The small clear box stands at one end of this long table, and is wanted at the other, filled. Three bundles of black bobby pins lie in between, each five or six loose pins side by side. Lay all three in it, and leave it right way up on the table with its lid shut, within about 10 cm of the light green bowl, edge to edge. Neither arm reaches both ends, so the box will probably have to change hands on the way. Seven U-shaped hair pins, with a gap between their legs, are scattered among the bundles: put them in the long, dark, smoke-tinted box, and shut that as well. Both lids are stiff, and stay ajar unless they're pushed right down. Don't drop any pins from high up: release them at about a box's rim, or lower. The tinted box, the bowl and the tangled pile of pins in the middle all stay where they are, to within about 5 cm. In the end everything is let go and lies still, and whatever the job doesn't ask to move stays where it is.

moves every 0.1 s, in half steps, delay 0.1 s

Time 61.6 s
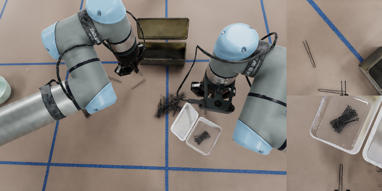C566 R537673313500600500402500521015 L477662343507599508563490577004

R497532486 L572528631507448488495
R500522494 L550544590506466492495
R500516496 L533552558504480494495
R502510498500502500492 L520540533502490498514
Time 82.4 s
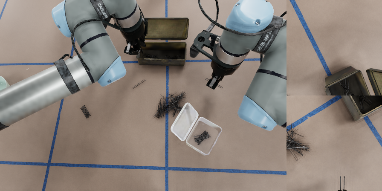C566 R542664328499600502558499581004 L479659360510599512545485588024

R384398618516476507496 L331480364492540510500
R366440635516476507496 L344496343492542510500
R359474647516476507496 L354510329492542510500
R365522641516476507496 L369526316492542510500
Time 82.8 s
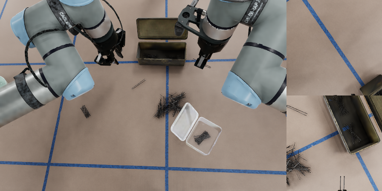C566 R529651340495600508550496586004 L459655345507599508559490580025

R376560630514478507496 L377536312492542510500
R405588601510484506496 L387546307492542510500
R432606575508488504496 L394552305492542510500
R454600546504494502496 L407550322492538510500
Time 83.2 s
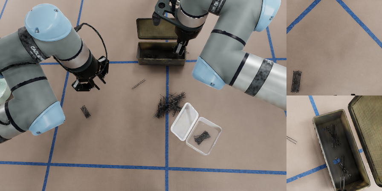C566 R515656356491599513543492590004 L444659323504600504572495569025

R471588529 L420546342492534508500
R483562517502498502514 L442532387494524506500
R488538509500498502512 L462520428496516504500
R492520504500500500512 L478510459498510502500
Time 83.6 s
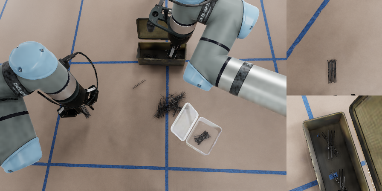C566 R511667360491599514541491591004 L435665304501600500581499558025

R496510502500500500512 L489506481
R496504500500500500506 L494504490
L496502496
hold
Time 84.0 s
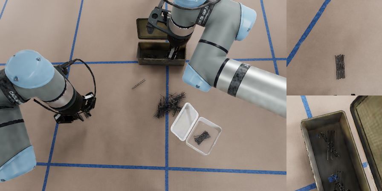C566 R510669361490599514541491591017 L433666300500600500583500555025

hold
hold
hold
hold
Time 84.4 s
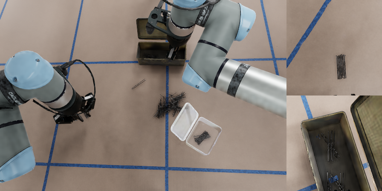C566 R510669361490599514541491591016 L433666300500600500583500555025

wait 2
R504474496 L489518519
R506448492 L478536537
R514402495498478496500 L466552552
R526368503498456492500 L461562562
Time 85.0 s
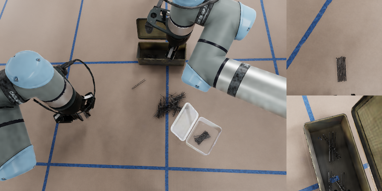C566 R509666360490599514540491591016 L432668302500600500583500555025

R545352518495428488500 L466560552
R560348531493406484500 L476554537
R585376554491390482500 L485542523
R604400571491382482500 L493532512
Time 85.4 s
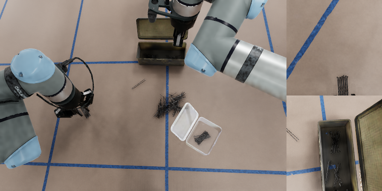C566 R514651361492599510516491598016 L428675308500600500583500555025

R616428583491382482500 L496522506
R624448588491384482500 L498514504
R614458581491402484500 L500510502500498500489
R597458569493418488500 L500506502500498500489
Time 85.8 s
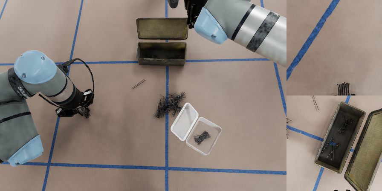C566 R527641370496600503467496594016 L427678309500600500583500555025

R568468549496444492500 L500504500500500500489
R546476532496466496500
R525486519498482498500
R515492511498490498500
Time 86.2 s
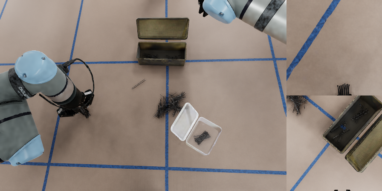C566 R536637376500600500443500582016 L427678309500600500583500556014

R508494508
R506496504
R504498504
hold
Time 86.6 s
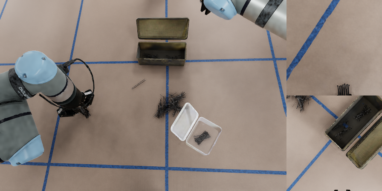C566 R537636377500600500440501580016 L427678309500600500583500555014

hold
hold
hold
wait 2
L500502500
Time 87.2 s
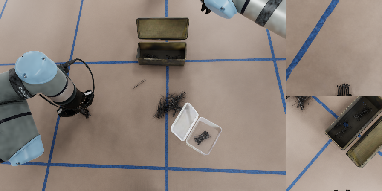C566 R537636378500600499440501580016 L427678309500600500583500555014

hold
hold
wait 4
L500502500500498500485
L500502500500498500485
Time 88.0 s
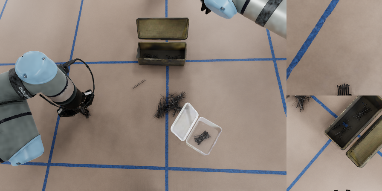C566 R537636378500600500440501580016 L427678309500600500583500555014

L500502500500498500485
hold
L494496498
L496496498
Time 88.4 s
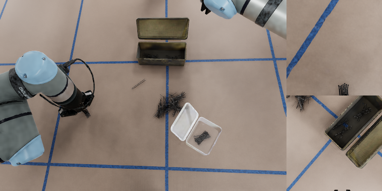C566 R537636378500600500440501580016 L427678309500600500583500556000

L496496498
L496496500
L498496500
hold
hold
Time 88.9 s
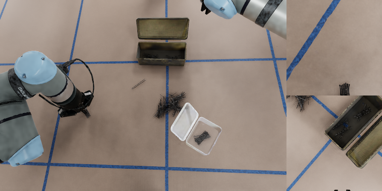C566 R537636378500600500440501580016 L427678309500600500583500556000

hold
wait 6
L502484496500502500526
L506466492500502500526
L519448473500502500526
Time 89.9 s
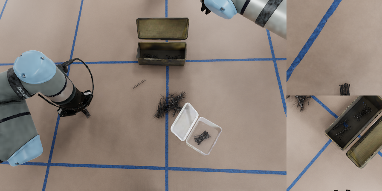C566 R537636378500600500440501580016 L427677309500600500583500556000

L530436455500500500526
L535436446500500500513
L537442440
L528458455
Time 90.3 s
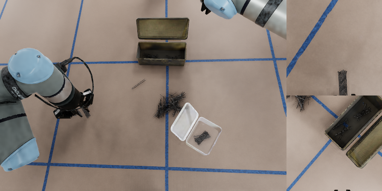C566 R537636378500600500440501580016 L430670305500600500583500556026

L519474469
L511486481
L505494488
L502498492
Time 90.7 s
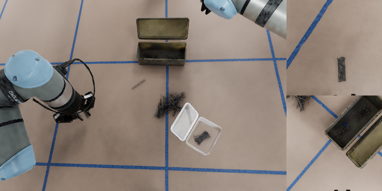C566 R537636378500600500440501580016 L432666301500600500583500556026

L502500494
hold
hold
hold
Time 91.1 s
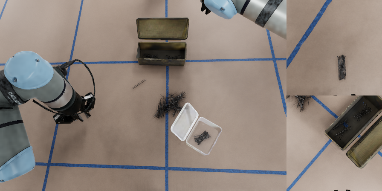C566 R537636378500600500440501580016 L432666300500600500583500556026

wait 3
L487518521
L476534537
L467552554
L461560566
L469558554
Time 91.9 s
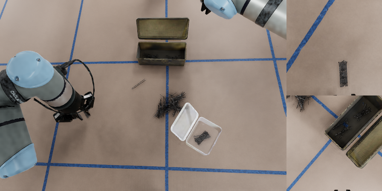C566 R537636378500600500440501580016 L430670303500600500583500556026

L478552541
L487540525
L495530514
L498520508
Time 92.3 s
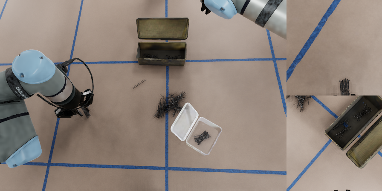C566 R537636378500600500440501580016 L427676308500600500583500556026

L500512506
L500508504500500500486
L502504502500500500486
L502502502500500500486
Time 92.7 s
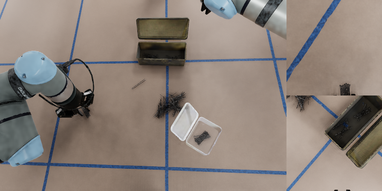C566 R537636378500600500440501580016 L427678309500600500583500556026

hold
hold
hold
hold
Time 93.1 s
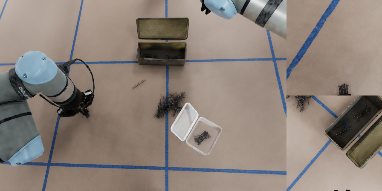C566 R537636378500600500440501580016 L427678309500600500583500556012

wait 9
L498500500500500500487
L498500500500500500487
L498500500500500500487
hold
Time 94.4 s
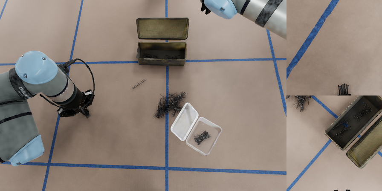C566 R537636378500600500440501580016 L427678309500600500583500556007

L494494498
L496494498
L496494498
L496496498
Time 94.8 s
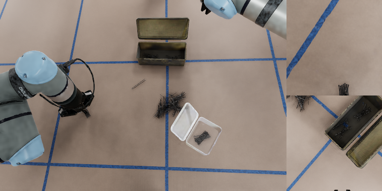C566 R537636378500600500440501580016 L427678309500600500583500556000

L496496500
L496498500
hold
hold
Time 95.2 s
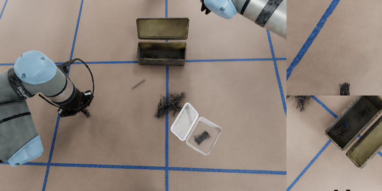C566 R537636378500600500440501580016 L427678309500600500583500556000

hold
hold
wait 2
L504482496500500500526
L508466492500500500526
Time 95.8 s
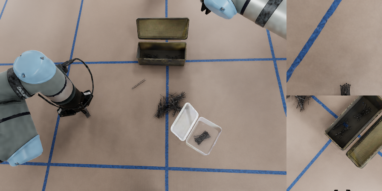C566 R537636378500600500440501580016 L426677309500600500583500556000

L521448473500500500526
L532436454500500500526
L535436446500500500513
L537442442
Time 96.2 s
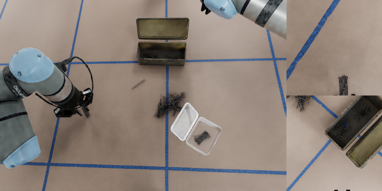C566 R537636378500600500440501580016 L428672307500600500583500556026

L528458455
L519474469
L511486481
L506494490
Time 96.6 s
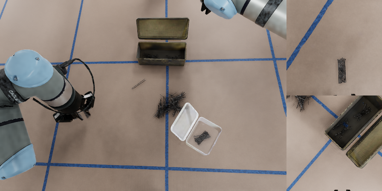C566 R537636378500600500440501580016 L432666302500600500583500556026

L504498494
L502500496
hold
hold
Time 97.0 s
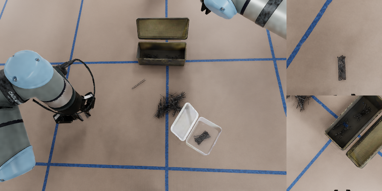C566 R537636378500600500440501580016 L432666301500600500583500556026

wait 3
L487518519
L476536535
L466552552
L459562564
L467558554
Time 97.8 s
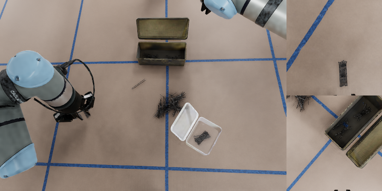C566 R537636378500600500440501580016 L430669303500600500583500556026

L478552539
L487540525
L493530514
L496520508
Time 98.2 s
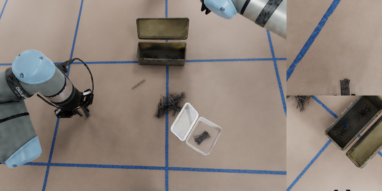C566 R537636378500600500440501580016 L427676308500600500583500556026

L498514506
L500508504500502500486
L502504504500502500486
L502502502500502500486
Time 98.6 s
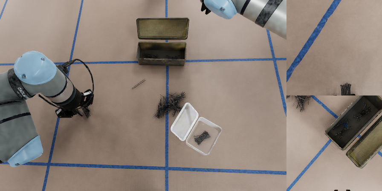C566 R537636378500600500440501580016 L426678309500600500583500556026

hold
hold
hold
hold
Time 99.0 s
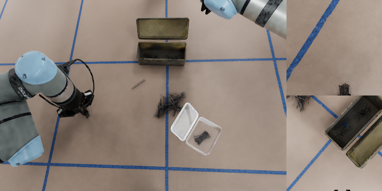C566 R537636378500600500440501580016 L427678309500600500584500555012

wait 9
L500500500500498500488
L500500500500498500487
L500500500500498500487
hold
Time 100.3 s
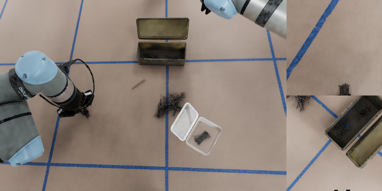C566 R537636378500600500440501580016 L427678309500600500584500555007

hold
hold
hold
hold
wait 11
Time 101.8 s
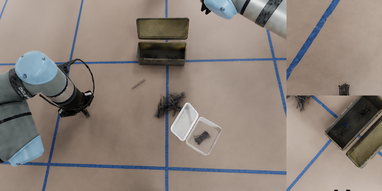C566 R537636378500600500440501580016 L427678309500600500583500555000

hold
hold
L504482496500500500526
L506464492500500500526
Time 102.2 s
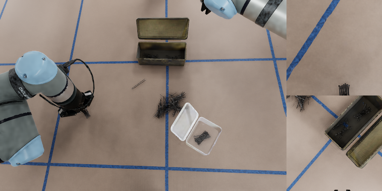C566 R537636378500600500440501580016 L427678309500600500583501555000

L519444473500500500526
L530430457500500500526
L536430450502500500513
L537436446
